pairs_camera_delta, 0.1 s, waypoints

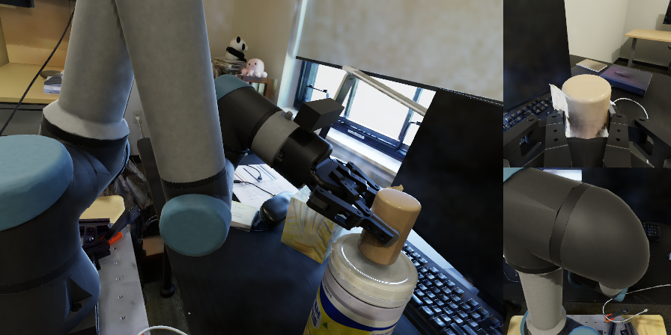R 165 68 348, 72 62 -31, -56 26 -79, 40. Camera 448, 14 -90 -41

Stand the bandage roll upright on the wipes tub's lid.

position x=+1 y=+2 z=+0 rotation rx=+0.0 ry=+0.2 rz=-0.6 grip=-40
